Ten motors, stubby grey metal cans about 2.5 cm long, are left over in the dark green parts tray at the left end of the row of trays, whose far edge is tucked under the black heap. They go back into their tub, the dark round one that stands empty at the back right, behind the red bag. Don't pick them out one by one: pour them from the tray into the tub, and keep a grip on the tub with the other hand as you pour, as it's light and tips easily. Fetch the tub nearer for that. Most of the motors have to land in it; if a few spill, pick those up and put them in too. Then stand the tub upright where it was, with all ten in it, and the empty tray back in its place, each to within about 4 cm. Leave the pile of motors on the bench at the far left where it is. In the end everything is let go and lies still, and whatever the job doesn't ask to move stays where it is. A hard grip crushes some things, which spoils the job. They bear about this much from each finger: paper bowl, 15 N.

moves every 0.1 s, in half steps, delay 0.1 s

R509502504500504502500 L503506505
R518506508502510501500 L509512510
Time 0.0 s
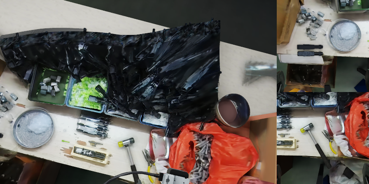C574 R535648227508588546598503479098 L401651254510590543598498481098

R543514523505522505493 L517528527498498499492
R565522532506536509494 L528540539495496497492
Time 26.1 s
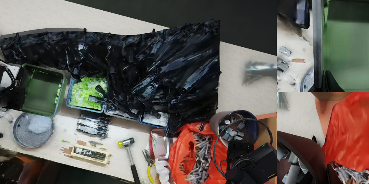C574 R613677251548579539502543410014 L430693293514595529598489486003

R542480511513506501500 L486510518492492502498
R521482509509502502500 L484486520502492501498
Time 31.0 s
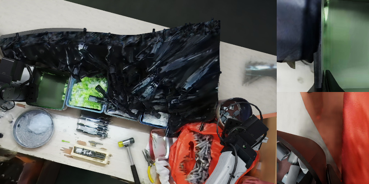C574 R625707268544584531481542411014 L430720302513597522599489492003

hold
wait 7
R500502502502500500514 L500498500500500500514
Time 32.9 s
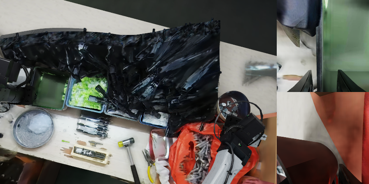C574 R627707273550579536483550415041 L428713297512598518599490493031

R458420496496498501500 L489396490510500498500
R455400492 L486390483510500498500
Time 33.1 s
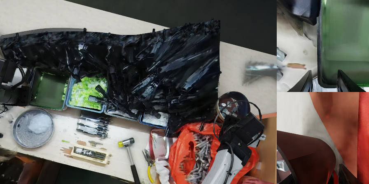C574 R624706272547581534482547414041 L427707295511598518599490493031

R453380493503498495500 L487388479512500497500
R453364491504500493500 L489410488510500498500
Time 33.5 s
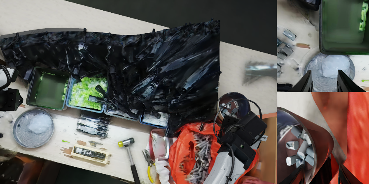C574 R617696269544584532481544412042 L425691289512597520599489493031

R468402493506500492500 L498484511
R478432493505500495500 L499488513
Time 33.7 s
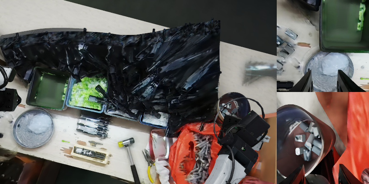C574 R614689269545583533481545413042 L425689289512597520599489493031

R487450497503500495500 L499488513
R489454498504500493500 L499488513
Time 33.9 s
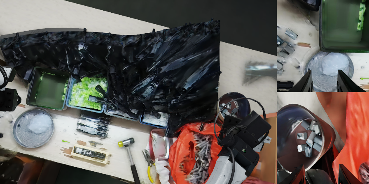C574 R613688268545583532481544413042 L425689289512597520599489493031

R492452500504500493500 L499488513
R492452502504498493500 L500490510
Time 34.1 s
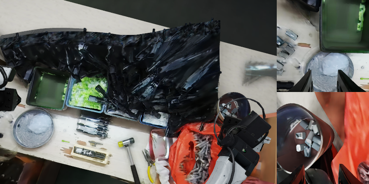C574 R613688268545584532480544412042 L425689289512597521599489493031

R492452502504498493500 L501494506
R492456502504498493500
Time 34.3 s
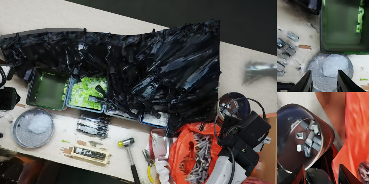C574 R612687268545583532480544412042 L425688290512597522599489492031

R496462501504500493500
R500478500
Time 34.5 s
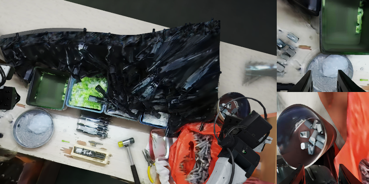C574 R612683268546582533482546413042 L425687290512597523599489492031

hold
R502508501
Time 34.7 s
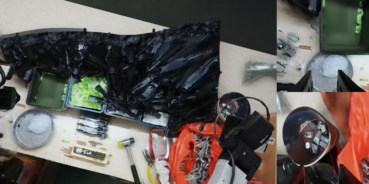C574 R611681268548581534482547414042 L425687290512597523599489492031

R502510501
R502508501
R500510502
R500510502
R500510502
R500510502
R500510502
R500510502
R500510502
R500508502
R500508502
R500508502
R500508500
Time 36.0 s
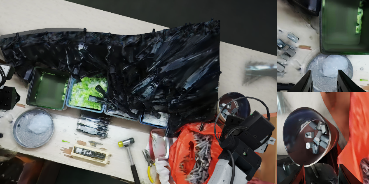C574 R611681268548581534482547414042 L425687290512597523599489492031

R500506500
hold
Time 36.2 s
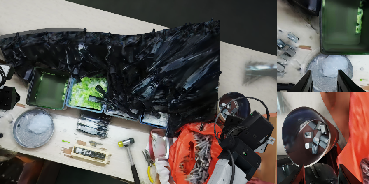C574 R612681268548581534482547413042 L425687290512597523599489492031

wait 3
R500504500
hold
hold
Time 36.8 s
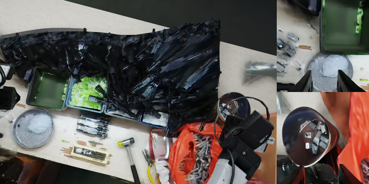C574 R612681268548581534482547413042 L425687290512597523599489492031

hold
hold
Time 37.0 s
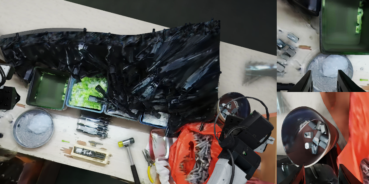C574 R612681268548581534482547413042 L425687290512597523599489492031

hold
hold
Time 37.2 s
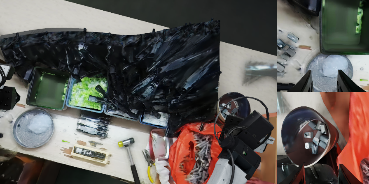C574 R612681268548581534482547413042 L425687290512597523599489492031

hold
hold
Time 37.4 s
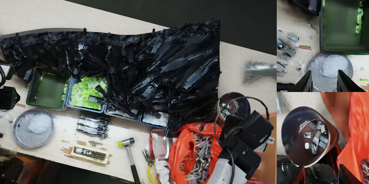C574 R612681268548581534482547413042 L425687290512597523599489492031

done
